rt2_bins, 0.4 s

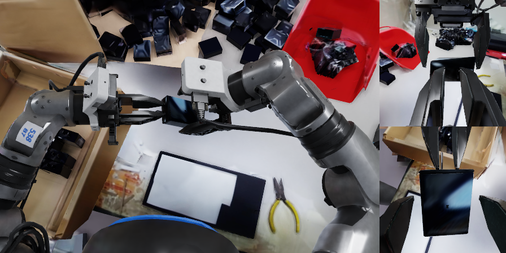R 295 9 247, -9 76 -65, 100 9 -3, 66. L 291 51 259, 10 -99 -13, -99 -10 5, 14. Camera 91 -8 753, 33 1 -94, 4 -100 0

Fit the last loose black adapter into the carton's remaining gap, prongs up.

0 128 121 134 128 128 128 46 129 128 128 128 128 129 255
